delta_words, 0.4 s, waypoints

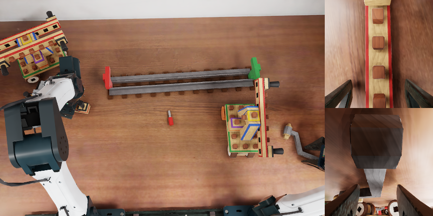R 469 878 164, -47 86 18, -38 -1 -93, 49. L -355 879 345, -48 87 9, 18 -1 98, 68. Camera 898, -1 94 35, 100 1 0

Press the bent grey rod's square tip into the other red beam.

R close 41 L right 0 tipaway 0 close 40
